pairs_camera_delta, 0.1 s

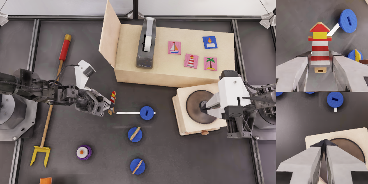R 188 47 558, -58 24 78, -1 -96 29, 0. L -100 40 746, 70 16 69, 62 35 -71, 24. Camera 795, 1 -30 -95

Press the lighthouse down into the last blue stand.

R: position x=+0 y=+0 z=+0 rotation rx=+0.0 ry=+0.1 rz=-0.1 | L: position x=+31 y=+7 z=-16 rotation rx=+11.8 ry=+13.2 rz=+8.5 grip=-24
